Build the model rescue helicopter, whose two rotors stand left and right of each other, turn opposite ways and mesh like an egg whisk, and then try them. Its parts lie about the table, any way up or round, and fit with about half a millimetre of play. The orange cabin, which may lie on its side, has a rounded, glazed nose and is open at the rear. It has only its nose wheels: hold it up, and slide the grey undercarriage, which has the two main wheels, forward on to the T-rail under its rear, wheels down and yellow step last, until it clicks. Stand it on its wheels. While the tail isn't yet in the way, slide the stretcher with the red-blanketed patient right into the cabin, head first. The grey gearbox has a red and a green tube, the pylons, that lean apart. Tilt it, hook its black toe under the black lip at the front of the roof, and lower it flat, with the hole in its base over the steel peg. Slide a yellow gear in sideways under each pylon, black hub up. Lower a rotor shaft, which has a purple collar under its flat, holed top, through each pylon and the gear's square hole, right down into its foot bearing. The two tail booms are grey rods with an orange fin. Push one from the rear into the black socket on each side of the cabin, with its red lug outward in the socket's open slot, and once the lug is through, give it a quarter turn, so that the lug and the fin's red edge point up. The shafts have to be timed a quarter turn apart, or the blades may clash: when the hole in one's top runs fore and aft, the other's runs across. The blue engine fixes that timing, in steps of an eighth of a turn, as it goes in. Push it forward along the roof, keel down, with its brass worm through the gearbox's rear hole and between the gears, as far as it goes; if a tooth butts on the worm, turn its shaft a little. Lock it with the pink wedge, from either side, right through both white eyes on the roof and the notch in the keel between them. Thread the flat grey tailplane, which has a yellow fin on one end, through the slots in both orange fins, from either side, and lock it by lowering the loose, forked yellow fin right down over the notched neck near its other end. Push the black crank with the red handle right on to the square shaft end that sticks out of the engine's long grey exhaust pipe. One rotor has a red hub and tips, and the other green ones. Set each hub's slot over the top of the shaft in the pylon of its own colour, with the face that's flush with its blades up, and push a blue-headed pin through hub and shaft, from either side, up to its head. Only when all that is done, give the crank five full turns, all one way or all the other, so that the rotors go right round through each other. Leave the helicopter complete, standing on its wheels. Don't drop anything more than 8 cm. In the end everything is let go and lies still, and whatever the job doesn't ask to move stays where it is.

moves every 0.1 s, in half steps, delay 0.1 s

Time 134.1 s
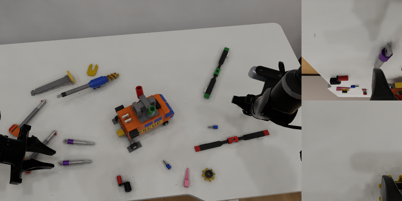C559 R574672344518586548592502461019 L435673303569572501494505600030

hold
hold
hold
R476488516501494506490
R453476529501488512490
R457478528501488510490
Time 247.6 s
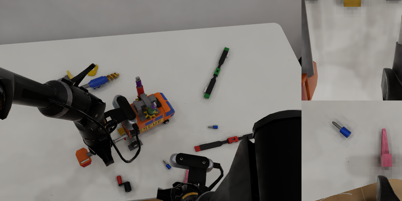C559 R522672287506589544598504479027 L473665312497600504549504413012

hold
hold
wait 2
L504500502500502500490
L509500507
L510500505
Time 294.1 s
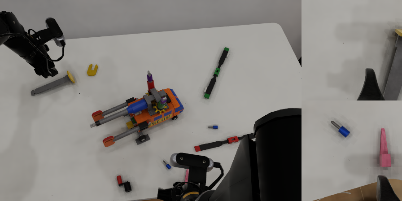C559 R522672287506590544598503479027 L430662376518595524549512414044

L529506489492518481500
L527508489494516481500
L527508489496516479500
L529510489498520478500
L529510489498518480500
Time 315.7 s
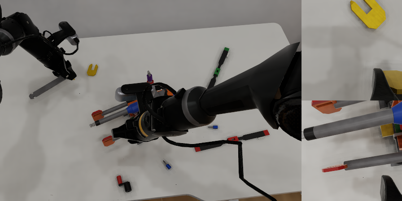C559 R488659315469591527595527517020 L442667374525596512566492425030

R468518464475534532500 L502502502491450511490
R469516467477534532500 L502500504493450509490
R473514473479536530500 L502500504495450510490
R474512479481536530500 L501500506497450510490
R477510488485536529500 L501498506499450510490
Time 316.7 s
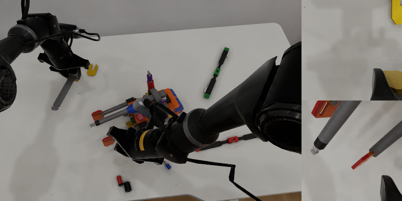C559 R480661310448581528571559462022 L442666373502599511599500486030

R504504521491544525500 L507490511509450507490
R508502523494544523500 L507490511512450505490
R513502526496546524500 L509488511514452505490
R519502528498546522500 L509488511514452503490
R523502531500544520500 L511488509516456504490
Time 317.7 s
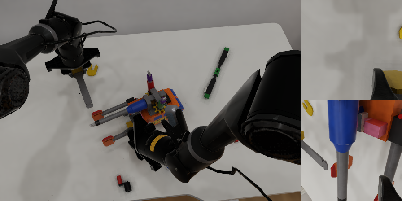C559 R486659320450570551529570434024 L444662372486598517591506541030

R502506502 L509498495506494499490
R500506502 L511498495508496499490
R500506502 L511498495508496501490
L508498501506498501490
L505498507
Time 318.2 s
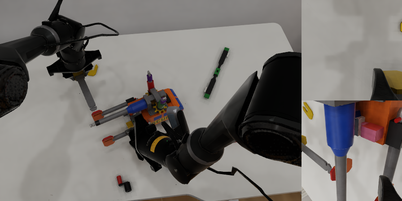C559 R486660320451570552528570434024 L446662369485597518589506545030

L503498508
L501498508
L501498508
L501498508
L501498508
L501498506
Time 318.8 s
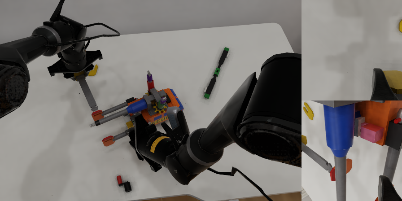C559 R486660320451569553528570434024 L446662369485597519589505545030

hold
hold
hold
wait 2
R493508507
R488516515
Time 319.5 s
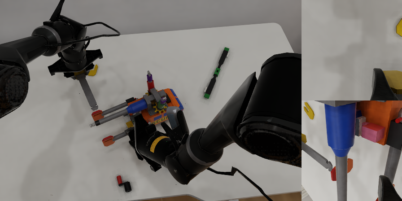C559 R485661320450569553528570434024 L446662370485597520589505545030

R486520519
R490520517
R497516512
R497514510
R497516508
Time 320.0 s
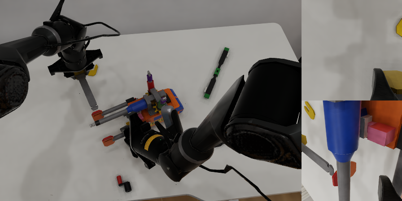C559 R483663323450568554526571435024 L446662370485597520589505545030

R495516508
R495518508
R497516508
R502512504
R504508502
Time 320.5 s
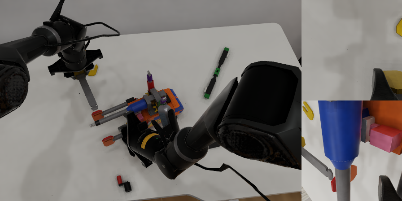C559 R481665324450568554526571434024 L446662370485597519589505545030

R504506500
R502506498
R504506498
R504506498
R504504500
hold
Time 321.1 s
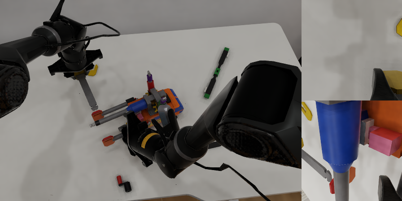C559 R481666324450569553528570434024 L446662370485597519589505545030

hold
hold
hold
R498500500500500500483
R500500500500500500483
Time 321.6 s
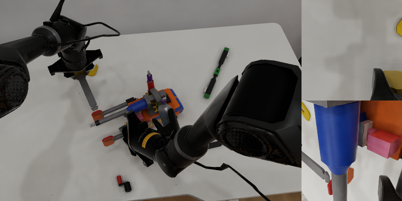C559 R482666324451569552528570434014 L446662370485597519589505545030

R500500500500500500493
hold
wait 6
L502500496502502500490
L507500491
L509500489504502500490
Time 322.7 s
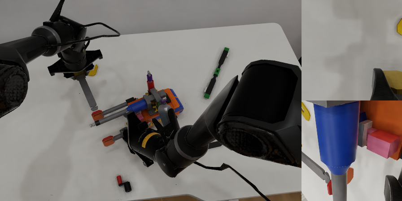C559 R482666324451569552528570434012 L446662369485597520590505544030

L509498495
L504498498
hold
hold
hold
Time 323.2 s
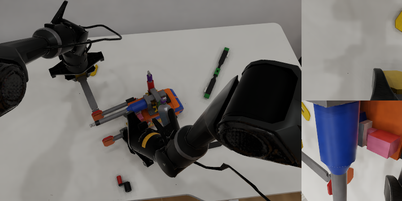C559 R482666324451569552528570434012 L447661368485597521590504544030

hold
L502500496
L505500492
L507502489
L509502487
L507500491
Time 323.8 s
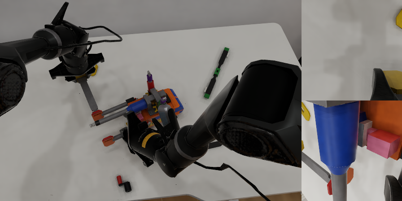C559 R482666324451569552528570434012 L448661366485597521590504544030

L504500496
hold
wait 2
L505502494
L507502489
L510502481
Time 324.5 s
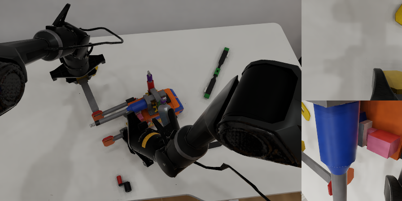C559 R482666324451569552528570434012 L449661365485596522590504544030

L512504477
L510506483
L508504485
L510506481
L510508479
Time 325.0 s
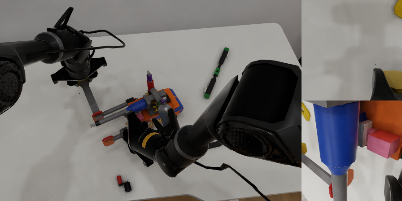C559 R482666324451569552528570434012 L450661362485596523590504544030

L512510477
L510508479
L510508477
L510508481
L507508487
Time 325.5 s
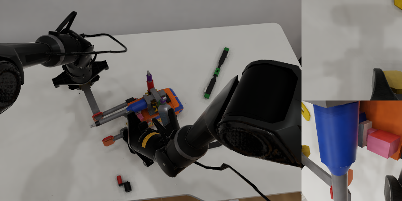C559 R482666324451569552528570434012 L451661360485596523590504544030

L505508490
L505508490
L505508490
L503508490
L505508492
L503506492
L503506494
L503506494
L503506494
L503506494
L502504496
L502504496
L502504496
L500504496
L500504496
L500504496
L500504498
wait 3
L498504502
L493504505498498498490
L491504507
L491504509
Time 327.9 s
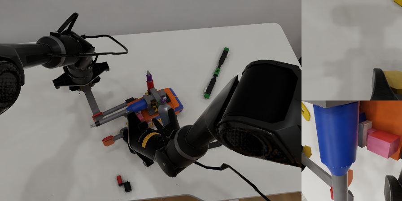C559 R482666324451569552528570434012 L452661359485596523590504543030

L494502501
L496502496
L499502492
L497500492
L497500494
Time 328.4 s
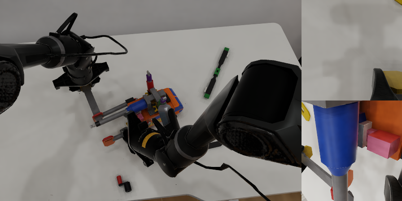C559 R482666324451569552528570434012 L452661359486596523590503544030

L499500494
L498500496
L498500496
hold
L496502502500498500490
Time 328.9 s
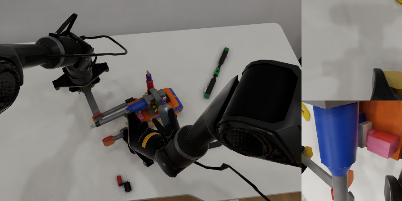C559 R482666324451569552528570434012 L452661359486596523590503544030

L493502507
L491502509
L491502511
L493502505
L496502500
L499502494
L498502496
L498502496
hold
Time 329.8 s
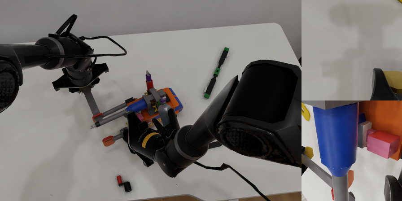C559 R482666324451569552528570434012 L451661358486596523589503545030

hold
L496504502500498500490
L493504505500496500490
L493504509
L491506511
L493504505
L498504498
L501504494
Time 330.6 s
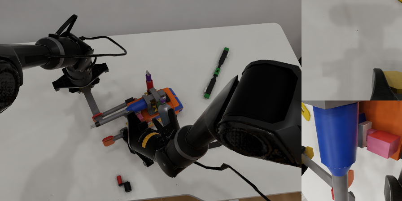C559 R482666324451569552528570434012 L451661358486596523589503545030

L498504496
L500502498
L500504498
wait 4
L498500504500502502490
L495500508
L495500510
L495502512498502500490
L495504510494500497490
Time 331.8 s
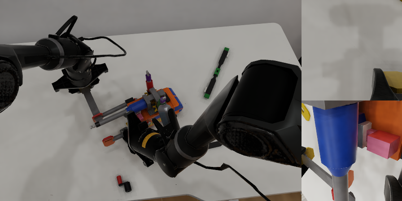C559 R482666324451569552528570434012 L451662358486596523589503545030

L493506507492500497490
L493508507490500495490
L493508507490500495490
L493508505490500495490
L493508505490500497490
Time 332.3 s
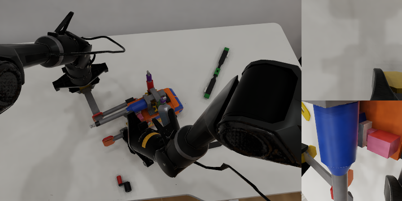C559 R482666324451569552528570434012 L451664359489598517589502545030

L493508505490500497490
L493506505490500495490
L493508505490500495490
L494506503490500495490
L494506503492500495490
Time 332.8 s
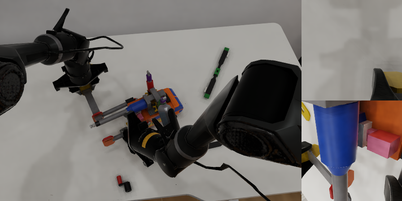C559 R482666324451569552528570434012 L451666359492599511589503545029

L494506503492500495490
L494506503490500497490
L494506503490500497490
L494504503492500497490
L494502503
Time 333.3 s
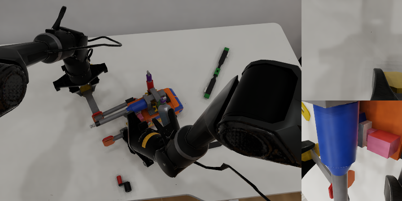C559 R482666324451569552528570434012 L451668358494600506589503545029

L493500505
L493498505
L493498505
L493498505
L493498505
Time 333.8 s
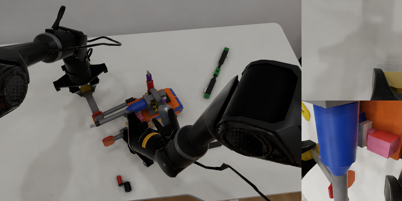C559 R482666324451569552528570434012 L451668358495600505589503545029

L493498505
L493496505
L494496503
L494496503
L496498504
L496498504
L496498504
L496498504
L496498504
L496498504
L498498502
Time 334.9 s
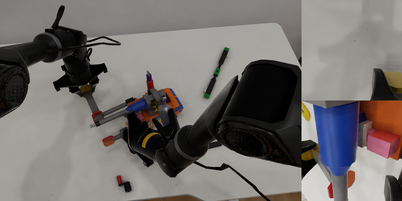C559 R482666324451569552528570434012 L451668358495600504589503545029

hold
L498498502
hold
L500494504504500502490
L499490506508500505490
L499488506512500505490
L501486506513504507490
L503484508513506507490
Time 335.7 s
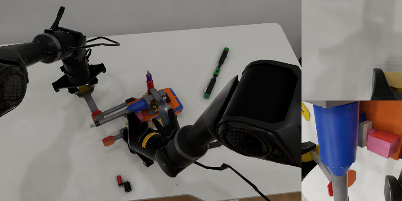C559 R482666324451569552528570434012 L450668358493600507588503547029

L505484509513506507490
L505484509513504507490
L505484509513504507490
L503486508513504507490
L503486506512504505490
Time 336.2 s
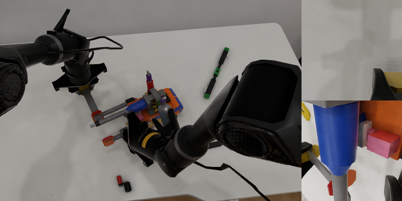C559 R482666324451569552528570434012 L450665359488598514589504546030

L503486506512504505490
L503486506512502505490
L503486506514502505490
L503486508514504505490
L503486508514504505490
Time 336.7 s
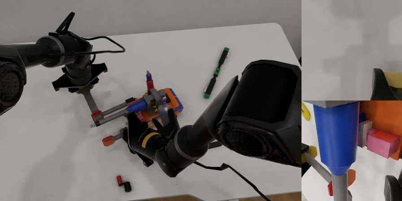C559 R482666324451569552528570434012 L450663359485597519588504546030

L503486508514504505490
L503488506510502503490
L503492506506502503490
L503494506
L504494504
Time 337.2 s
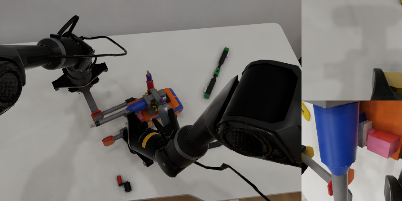C559 R482666324451569552528570434012 L450662359483596523589504546030

L504494504
L504494504
L504496504
L504496504
L504498502
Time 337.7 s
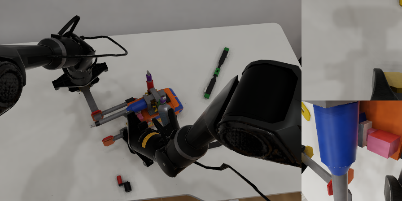C559 R482666324451569552528570434012 L450662360483596524589505546030

L502498502
hold
L504500496
L509500489502502498490
L507500491
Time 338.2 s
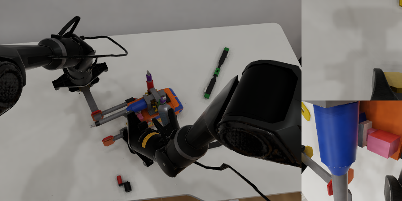C559 R482666324451569552528570434012 L450662359483595525589504546030

L509500487
L510502485
L510502483
L510502483
L510502481
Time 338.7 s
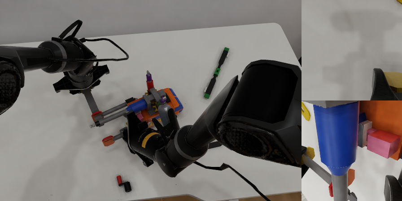C559 R482666324451569552528570434012 L452661357483595526589503545030

L510504483500500500490
L507502487
L505502490
L503504492
L503504494
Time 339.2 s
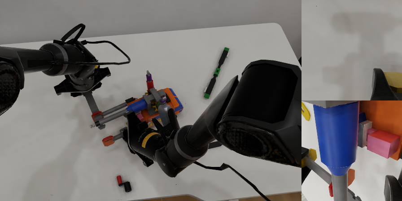C559 R482666324451569552528570434012 L453661356483595527590503544030

L503504494
L503504494
L503504494
L502502496
L502502496
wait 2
L503502492
L505502488
L508502485
L508502483
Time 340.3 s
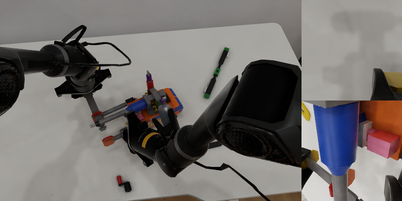C559 R482666324451569552528570434012 L453662354483595526589503545030

L507500489
L507500491
L507500489
L505500490
L505500490
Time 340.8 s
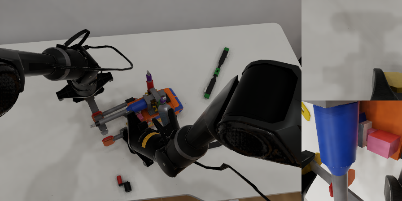C559 R482666324451569552528570434012 L455662351483595526589503545030

L507500489
L505500490
L502500496
hold
hold
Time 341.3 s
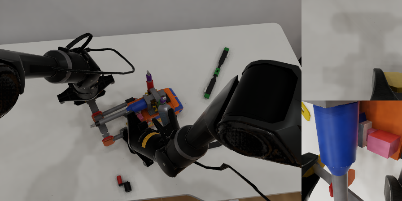C559 R482666324451569552528570434012 L455662350483595526589503545030

hold
L502500496
L507500491
L505500490
L505500488
L507502487
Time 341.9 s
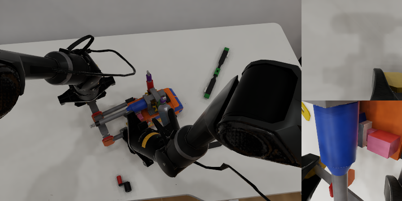C559 R482666324451569552528570434012 L456661348483595526589503545030

L505500488
L507500489
L507502487502500502490
L507500489
L505500492
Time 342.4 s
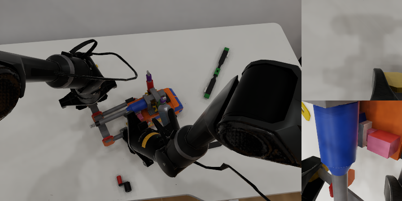C559 R482666324451569552528570434012 L457661346482595527589504545030

L502502496
L502502496
L502502498
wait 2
L505502492
L508502485
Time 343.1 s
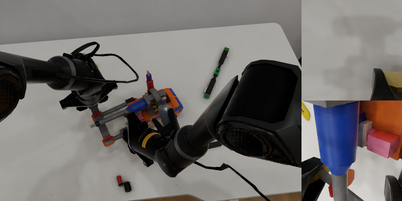C559 R482666324451569552528570434012 L458661346482595527589504545030

L510502481
L510504481
L510504483
L510504481
L512504477
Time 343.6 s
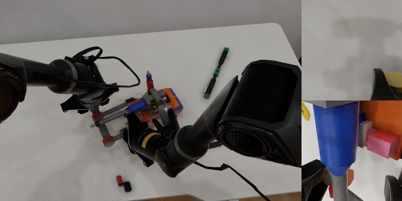C559 R482666324451569552529570434012 L459661343482594528589503545030

L512504477
L510504483
L507504487
L505504488
L505504490
